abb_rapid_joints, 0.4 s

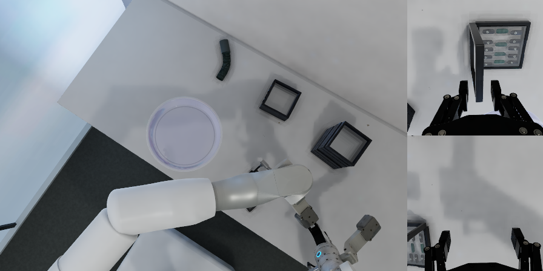R joints 52 54 -54 -105 143 27 -73, 469 -225 98, 36 12 -93, -30 -92 -24, 72. L joints -101 -9 118 -44 -33 31 -76, 499 -49 120, 0 0 -100, -96 28 0, 27. Camera 397 95 1158, 11 7 -99, 53 -85 0
T_ROB_R: MoveAbsJ [51.7,53.7,-53.9,-105.0,142.8,27.1,-72.8], vmax, fine, tool0;
T_ROB_R: g_MoveTo 72.4;
T_ROB_L: MoveAbsJ [-101.1,-9.2,118.3,-44.2,-33.2,30.7,-76.0], vmax, fine, tool0;
T_ROB_L: g_MoveTo 27.4;

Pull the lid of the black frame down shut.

T_ROB_L: MoveAbsJ [-100.0,-9.3,118.3,-44.0,-32.9,30.7,-75.4], vmax, fine, tool0;
T_ROB_L: g_MoveTo 28.1;
